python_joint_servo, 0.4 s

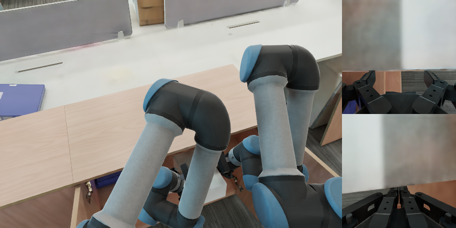R joints -201 -20 143 -221 -71 -109, 368 -159 224, 23 26 -94, 97 -4 23, 1. L joints -225 -17 135 -231 -101 46, 353 22 218, 15 -40 -90, -99 2 -17, 85. Camera -65 233 1263, 61 -22 -76, -35 -94 0
right.servo_j([-3.501, -0.349, 2.504, -3.863, -1.246, -1.900])
right.gripper.move(0.001)
left.servo_j([-3.934, -0.294, 2.353, -4.036, -1.755, 0.803])
left.gripper.move(0.085)

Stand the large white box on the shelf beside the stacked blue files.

right.servo_j([-3.524, -0.268, 2.450, -3.908, -1.225, -1.922])
right.gripper.move(0.000)
left.servo_j([-3.943, -0.235, 2.280, -4.049, -1.738, 0.818])
